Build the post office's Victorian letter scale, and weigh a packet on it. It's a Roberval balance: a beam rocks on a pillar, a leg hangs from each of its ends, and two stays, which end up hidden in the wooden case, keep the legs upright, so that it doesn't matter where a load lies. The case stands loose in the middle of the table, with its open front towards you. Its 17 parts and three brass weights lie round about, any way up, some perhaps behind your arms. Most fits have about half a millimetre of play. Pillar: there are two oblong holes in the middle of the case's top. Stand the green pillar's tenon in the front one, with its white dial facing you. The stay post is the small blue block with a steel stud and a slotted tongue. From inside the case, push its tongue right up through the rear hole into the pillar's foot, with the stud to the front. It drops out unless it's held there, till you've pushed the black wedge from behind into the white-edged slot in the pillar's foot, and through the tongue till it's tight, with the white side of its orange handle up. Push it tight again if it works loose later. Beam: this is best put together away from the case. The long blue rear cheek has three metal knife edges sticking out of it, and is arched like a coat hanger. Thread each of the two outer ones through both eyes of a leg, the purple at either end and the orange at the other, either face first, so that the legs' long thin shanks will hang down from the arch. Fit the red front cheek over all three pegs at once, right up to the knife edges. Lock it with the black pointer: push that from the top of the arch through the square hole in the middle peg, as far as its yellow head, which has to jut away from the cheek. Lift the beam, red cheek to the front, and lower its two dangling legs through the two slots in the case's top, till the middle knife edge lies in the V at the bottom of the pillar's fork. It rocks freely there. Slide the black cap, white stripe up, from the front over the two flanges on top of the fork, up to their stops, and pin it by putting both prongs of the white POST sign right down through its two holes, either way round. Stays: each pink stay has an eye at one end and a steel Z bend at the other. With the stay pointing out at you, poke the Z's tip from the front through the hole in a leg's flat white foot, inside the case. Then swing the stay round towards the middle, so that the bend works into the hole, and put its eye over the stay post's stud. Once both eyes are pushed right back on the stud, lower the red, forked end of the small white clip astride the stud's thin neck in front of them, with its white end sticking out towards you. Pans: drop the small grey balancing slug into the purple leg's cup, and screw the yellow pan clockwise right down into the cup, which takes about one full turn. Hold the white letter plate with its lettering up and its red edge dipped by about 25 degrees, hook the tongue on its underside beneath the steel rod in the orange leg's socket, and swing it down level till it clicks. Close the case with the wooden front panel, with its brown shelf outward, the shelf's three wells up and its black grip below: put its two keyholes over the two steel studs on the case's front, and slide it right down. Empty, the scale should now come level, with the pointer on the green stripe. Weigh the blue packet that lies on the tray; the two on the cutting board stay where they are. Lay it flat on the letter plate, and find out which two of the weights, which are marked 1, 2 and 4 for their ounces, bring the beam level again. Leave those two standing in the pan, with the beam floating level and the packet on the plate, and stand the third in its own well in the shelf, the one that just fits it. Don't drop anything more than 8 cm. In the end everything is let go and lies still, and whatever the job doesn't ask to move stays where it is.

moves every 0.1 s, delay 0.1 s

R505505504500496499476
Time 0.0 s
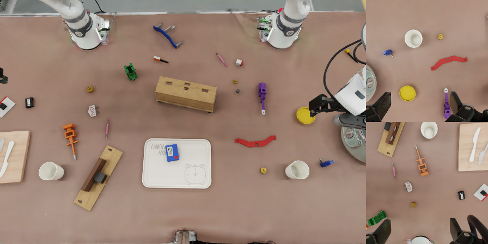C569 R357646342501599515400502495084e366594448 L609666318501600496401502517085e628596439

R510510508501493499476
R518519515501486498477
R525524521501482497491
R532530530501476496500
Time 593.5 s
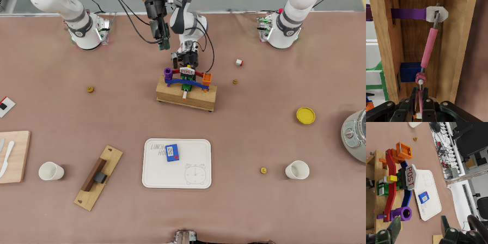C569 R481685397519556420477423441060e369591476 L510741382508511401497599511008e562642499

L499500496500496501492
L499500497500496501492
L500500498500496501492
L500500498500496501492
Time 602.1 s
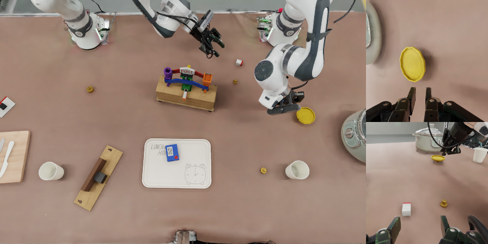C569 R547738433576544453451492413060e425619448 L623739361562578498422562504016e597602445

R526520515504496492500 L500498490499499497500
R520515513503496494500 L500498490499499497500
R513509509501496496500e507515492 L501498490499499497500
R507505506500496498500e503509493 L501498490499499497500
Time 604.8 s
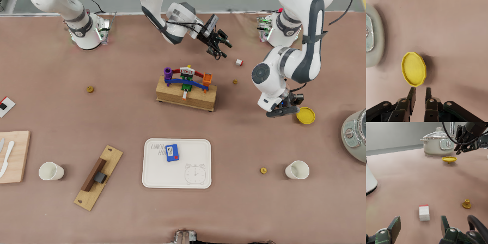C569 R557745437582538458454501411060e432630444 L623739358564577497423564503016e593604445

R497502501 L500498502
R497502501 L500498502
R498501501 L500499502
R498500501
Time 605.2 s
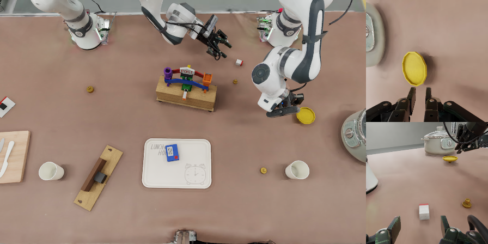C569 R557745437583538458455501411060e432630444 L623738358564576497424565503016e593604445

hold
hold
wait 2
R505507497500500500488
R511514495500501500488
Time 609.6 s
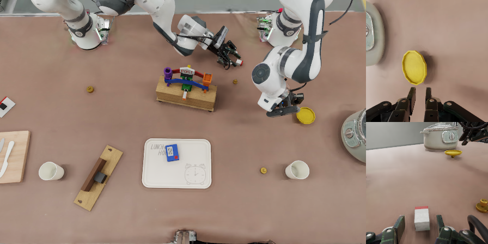C569 R570757430582538458454501411048e439647441 L623738359564577498423564503016e593603445

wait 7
R500501499
hold
hold
hold
hold
R500500500500500500460
R500500500500500500460
R500500500500500500460
R499501501500500500467
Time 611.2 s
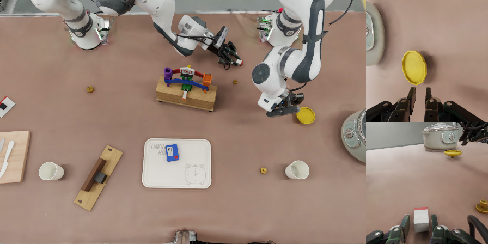C569 R570757430582538458454501411027e439647441 L623738359564577498423564503016e593603445

R499501501500500500478
R499501501500500500478
R499501501500500500478
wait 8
R499496500
R499490500
R498483500500501500490
R497476499
R488470495500507500490
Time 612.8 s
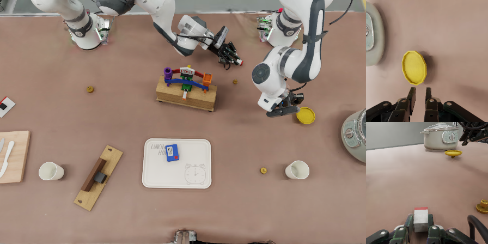C569 R570756430582538458454501411022e439646441 L623738359564577497423564503016e593603445

R478464490500513501490
R464461485499520501490
R453459483499524500490
R443460480498528500490
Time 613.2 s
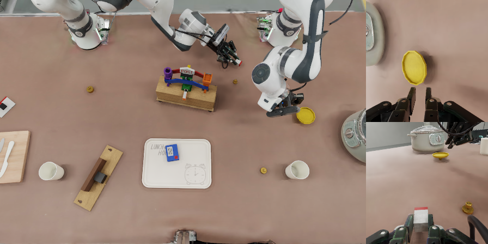C569 R566751427575539447442501419022e438642443 L623738359564577497423564503016e593603445

R437461477498530500490
R434463475498531500490
R434465475499532500490
R435469475499532500490
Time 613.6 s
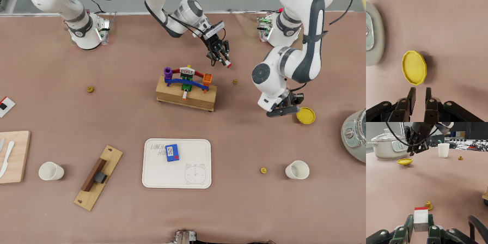C569 R550744420554539426419501441022e435633447 L623738359564577497423564503016e593603445

R437472475499532500490
R438477475499532500490
R439481476500532499490
R441485477500532498490
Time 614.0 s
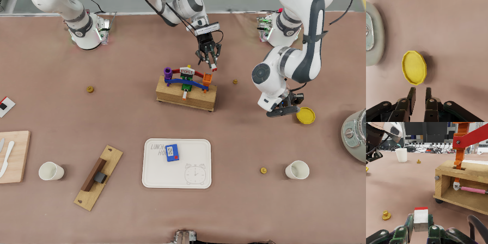C569 R532740412525539411404499472022e434629449 L623738359564577497423564503016e593603445

R445488478500531497490
R452490480500529497490
R458493482500526497490
R465497483500523498490
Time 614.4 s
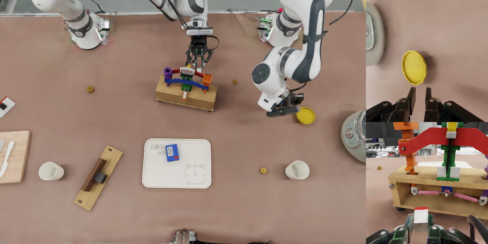C569 R514738406494538408400499506022e434629449 L623738359564577497423564503016e593603445

R470501482501520498490
R479506478501514498490
R486509473501509498490e500505491
R490509475501506498490e499503492
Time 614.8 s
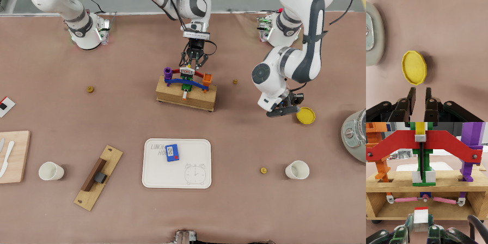C569 R507738401482537409402499519022e434631448 L623738359564577497423564503016e593603445

R493508479501504498490
R497504488502503497490
R499501494502502497490
R501499497502502497490
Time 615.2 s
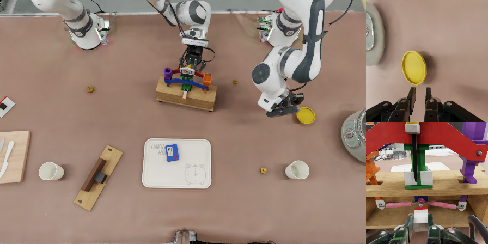C569 R505741396480537409402499521022e434632447 L623738359564577497423564503016e593603445

R501499498501502497490
R500498498501502497490
R500499498501502497490
R500499498501502497490
R500499498501502498490
R500499498501502498490
R500499498501502498490
R500499498501502498490
R500498498501502498490
R500499498502502498490
hold
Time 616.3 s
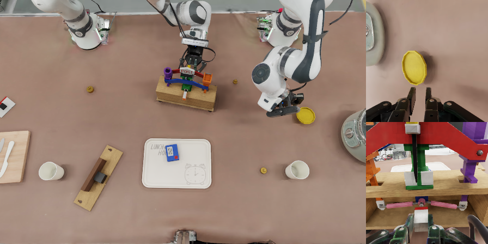C569 R505741395480537409402500522022e434632447 L623738359564577497423564503016e593603445

hold
hold
hold
hold
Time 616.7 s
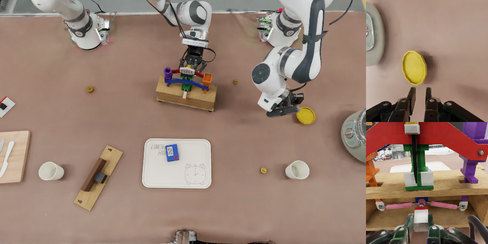C569 R505741395479537410403500522022e434632446 L623738359564577497423564503016e593603445

hold
hold
hold
hold
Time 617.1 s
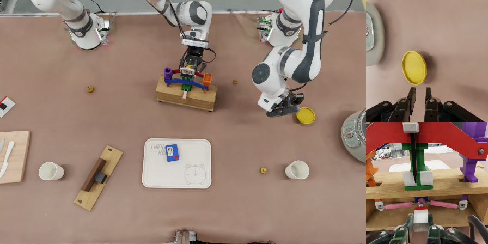C569 R505741395479539410403501523021e434632446 L623738359564577497423564503016e593603445

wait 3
R500500498
R500502497499499500490
R500502494
R499502492
R499502490
R499502489
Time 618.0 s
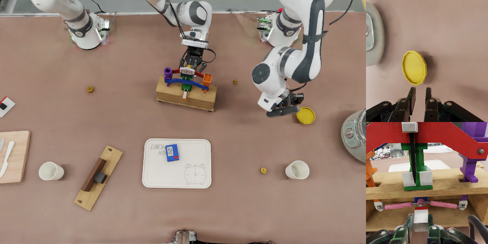C569 R505741394478539410403501524021e434632445 L623738359564577497423564503016e593603445

R500502491
R501501494
R502501496498497501490
R502500496498497501490
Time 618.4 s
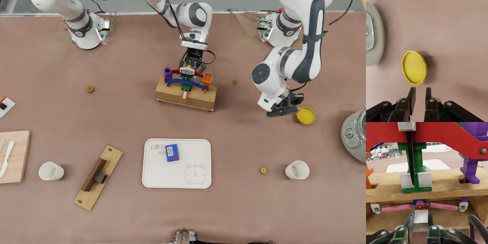C569 R504742393478540411403501525021e433632444 L623738359564577497423564503016e593603445

R502500496498497501490
R502500496498497501490
R502500496498497501490
R502500496498497501490
R502500497498497501490
R503500497498497501490
R502499498
R502499498
R502498498
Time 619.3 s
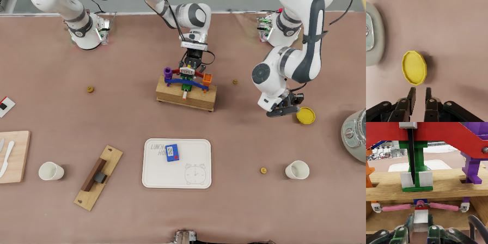C569 R504742392479539410403500523021e433632444 L623738359564577497423564503016e593603445

R502498498
R502498498
R502498497
R501498496
R501498496
R501498496
R501498496
R501498496
R501497496
R501497496
R501497496
R500497496
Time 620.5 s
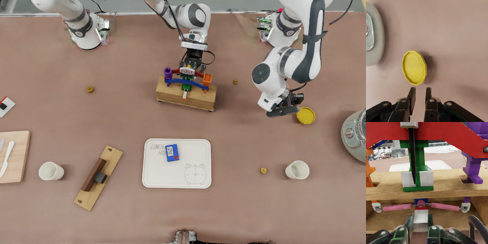C569 R504742392480538410402500522021e433632445 L623738359564577497423564503016e593603445

R500497496
R500497496
R500497496
R500497496
R500497496
R501496500
R502496503
R502492503
R501488503
R501485502
R500483500
R499485498
R497488495
R497489494
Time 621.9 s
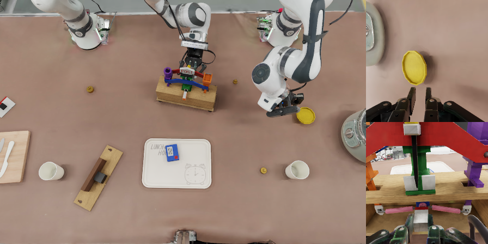C569 R505741392481538409402501521021e433631445 L623738359564577497423564503016e593603445

R497489494
R498489494
R498489494
R498489494
R498489494
R498489494
R498489494
R498489494
R498489494
R498489494
R498489494
R498489495
R498489495
R498493497
R499495500
R499496501
R500496503
R500496505
R500496505
R500496505
R500494505
R500492505
R500491505
R500490505
R500490505
R500490505
R500490505
R500490505
R499491505
R498496505
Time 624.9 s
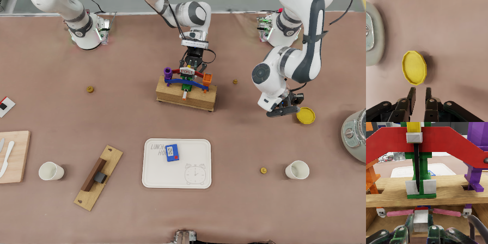C569 R505738392481537409402501521021e433630445 L623738359564577497423564503016e593603445

R496503506
R494508507
R494508507
R494508507
R494508507
R494508507
R495508507
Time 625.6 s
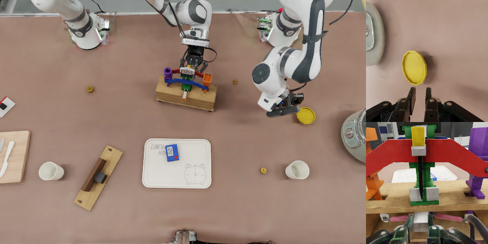C569 R506736391481537409402501521021e432629446 L623738359564577497423564503016e593603445

R496507506
R497505503
R498505502
R498504501
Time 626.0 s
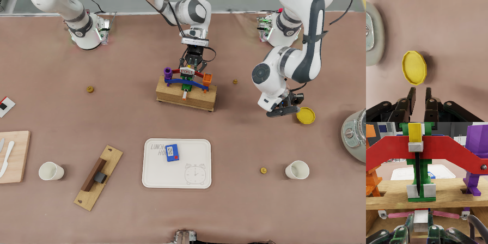C569 R505737393481537409402500521021e432629446 L623738359564577497423564503016e593603445

R498504501
R498504501
R498504501
R498504501
R499504501
R499504501
R500503500
R500503500
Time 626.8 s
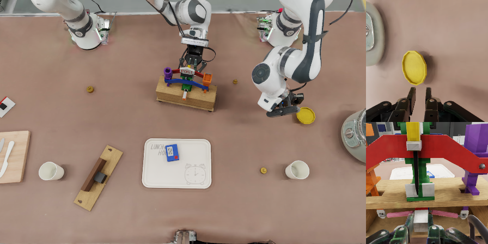C569 R505737393480537409402500521021e432629446 L623738359564577497423564503016e593603445

R500503500
R500503500
R500503500
R500503500
R500503500
R500503500
R500503500
R500503499
R500503497
R500502496
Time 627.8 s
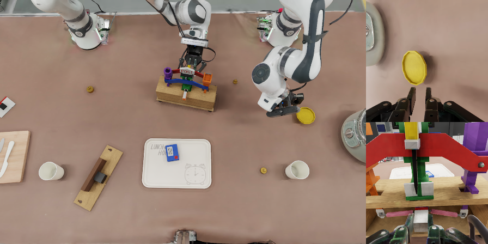C569 R504737393480538410402500522021e432629446 L623738359564577497423564503016e593603445

R500502494
R501502493
R501502493
R502502494
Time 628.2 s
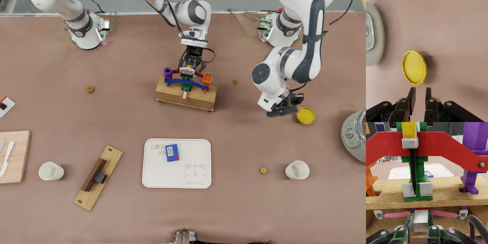C569 R504738392479538410403500522021e432629445 L623738359564577497423564503016e593603445

R503502495
R503502495
R503502495
R503502495
R503502495
R503502496
R503501496
R503501496
R503501496
R503501496
R503501496
R503501496
R503501497
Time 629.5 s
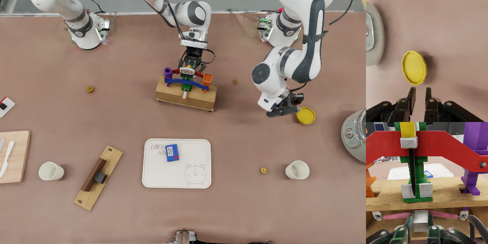C569 R504738391479538410403500523021e432629445 L623738359564577497423564503016e593603445

R502501499
R502499501
R502498502
R502498502
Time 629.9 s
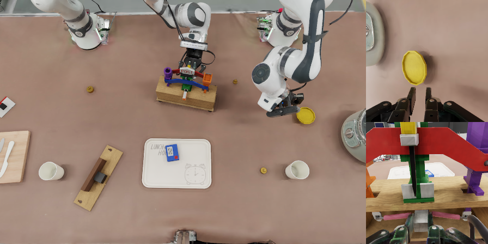C569 R504739390480539410402501522021e432629444 L623738359564577497423564503016e593603445

R502498502
R502498502
R502498502
R502498502
R502498502
R501498502
R501498502
R501498501
R501497501
R501497501
R501497501
R501497500
R501498500
R500499500
hold
R500501500
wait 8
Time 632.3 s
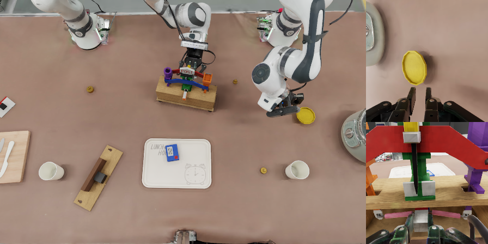C569 R504739390480538410402500522021e432630444 L623738359564577497423564503016e593603445

hold
R499501499
hold
R499502499
R500502500
R500502500
R500502500
R500502500
R500503500
R500502500
R501502500
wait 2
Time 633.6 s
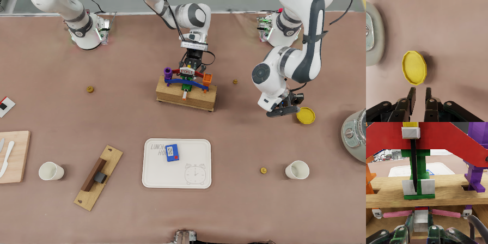C569 R504740390480538410402500522021e433631444 L623738359564577497423564503016e593603445

hold
hold
hold
R500501500
hold
R500502500
R500503501
R500503501
R500503500
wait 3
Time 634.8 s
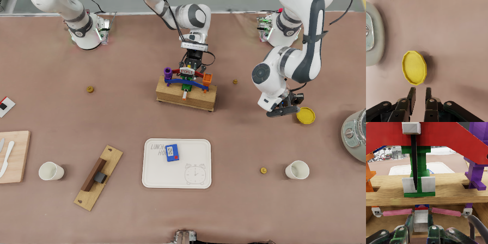C569 R504741390480538410402500522021e433631444 L623738359564577497423564503016e593603445

hold
R500500501500501499514
R500500501500501499507
R500500500500500499507
hold
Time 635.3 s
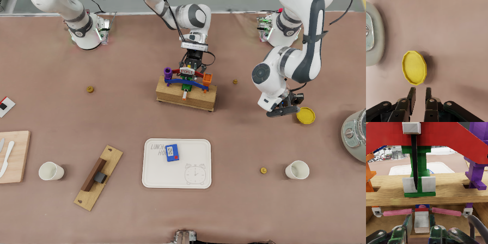C569 R504741390480538410402500522028e433631444 L623738359564577497423564503016e593603445

hold
hold
hold
hold
hold
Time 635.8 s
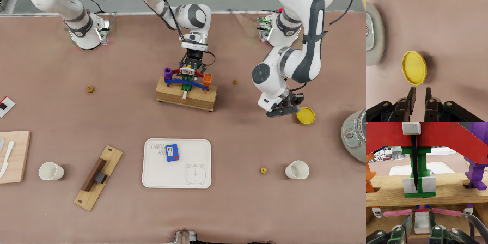C569 R504741390480538410402500522028e433631444 L623738359564577497423564503016e593603445

hold
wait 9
Le513495494
Le526492488
Le539489482
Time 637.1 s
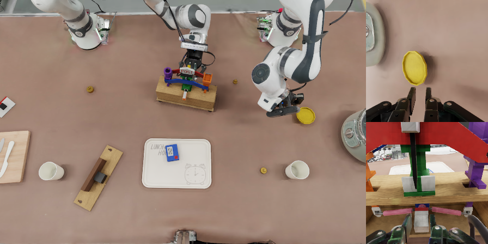C569 R504741390480538410402500522028e433631444 L623739359565576497424565503016e594603444

L498497500e551486479
L497492498500499503500
L497488496500499503500
L498487496
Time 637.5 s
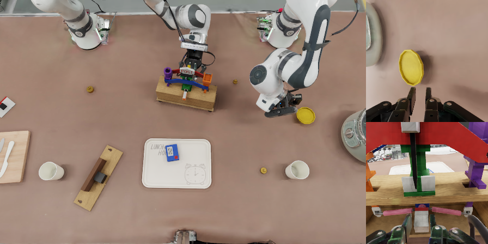C569 R504741390480538410402500522028e433631444 L623741359565576497424565504016e602602438

L498490498
L497493500
L498495500
L499495500
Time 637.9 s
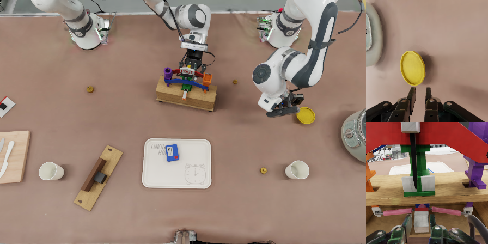C569 R504741390480538410402500522028e433631444 L623740359564577497423564504016e606600438

L500495499
L500495499
L500495499
L500495499
L500495499
L500495499
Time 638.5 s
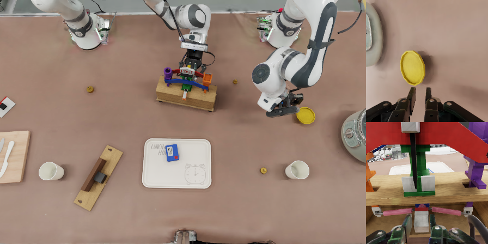C569 R504741390480538410402500522028e433631444 L623739359564577497423564504016e606600438

L500496498
L500497499
hold
hold
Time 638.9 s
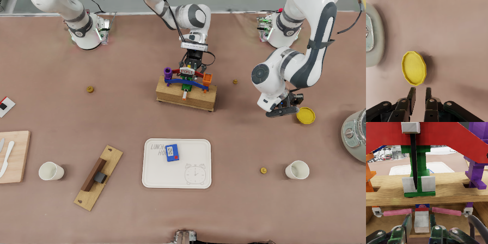C569 R504741390480538410402501522028e433631444 L623739359565576497424565504016e606600438

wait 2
R502501510500501500532 L505506494500498501515
R504501519500501500532 L509513488500497501515
R506500529500501500531 L514520483500496501515
R506500537500501500519 L516528480500497500500
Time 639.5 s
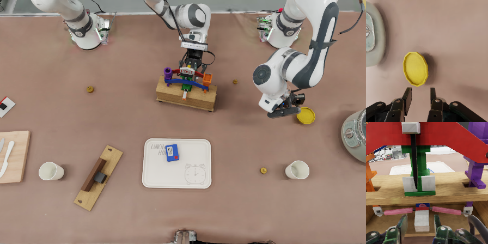C569 R505741391481538409402501521046e433631445 L624739358564577498423564502030e606601437

R503498541500502501508 L517534483
R499497543500503501500 L516537488
R488495536501506502500 L513535492
R479493530501509503500 L510531494
